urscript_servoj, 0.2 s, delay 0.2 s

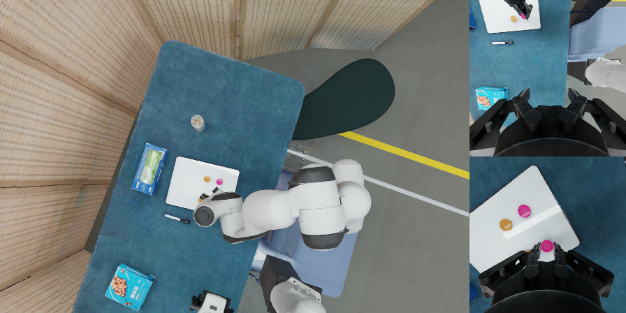R joints 18 18 7 -138 -8 153 104, 439 -44 44, -2 -4 -100, -89 46 0, 28. L joints 0 -40 1 -154 0 112 45, 322 252 300, -3 -1 -100, -100 -1 3, 85. Camera 395 -194 1417, 2 -6 -100, -95 -32 0
servoj([0.3206, 0.3148, 0.1181, -2.4070, -0.1397, 2.6766, 1.8144]) # right
rq_move(172) # right
servoj([-0.0005, -0.7044, 0.0152, -2.6936, -0.0009, 1.9549, 0.7833]) # left
rq_move(0) # left

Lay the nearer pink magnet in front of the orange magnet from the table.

servoj([0.3333, 0.3697, 0.1049, -2.3881, -0.1633, 2.7105, 1.8380]) # right
rq_move(255) # right
